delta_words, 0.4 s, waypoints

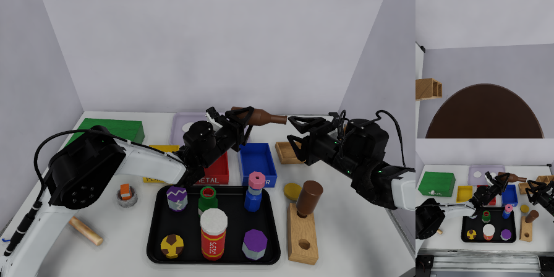R 224 426 527, -49 15 86, -12 -99 10, 54. L 120 435 590, 70 -19 68, -13 -98 -14, 48. Camera 677, 1 66 75, 100 -1 0

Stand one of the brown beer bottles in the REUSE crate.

R left 10 up 12 away 13 tipaway 2 cw 1 tipleft 3 close 1 L left 2 up 9 away 4 tipaway 2 tipright 1 close 45
